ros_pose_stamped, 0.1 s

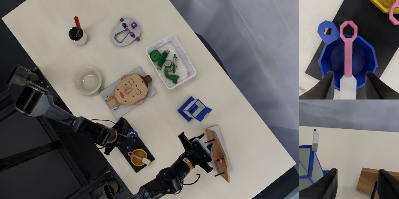R 447 -345 257, 79 1 -61, 4 -100 4, 39. L 182 -147 83, 11 -20 -97, -88 -48 0, 29. Camera 348 -131 1175, 3 3 -100, 80 -60 0
right_pose: {position: {x: 0.4469, y: -0.3452, z: 0.2570}, orientation: {x: 0.897, y: 0.027, z: 0.440, w: 0.009}}
right_gripper: {position: 0.0390}
left_pose: {position: {x: 0.1823, y: -0.1466, z: 0.0825}, orientation: {x: 0.853, y: -0.509, z: 0.099, w: 0.059}}
left_gripper: {position: 0.0292}

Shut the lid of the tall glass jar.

right_pose: {position: {x: 0.4516, y: -0.3254, z: 0.2586}, orientation: {x: 0.902, y: 0.053, z: 0.428, w: -0.016}}
right_gripper: {position: 0.0398}
left_pose: {position: {x: 0.1824, y: -0.1465, z: 0.0825}, orientation: {x: 0.853, y: -0.509, z: 0.099, w: 0.059}}
left_gripper: {position: 0.0299}
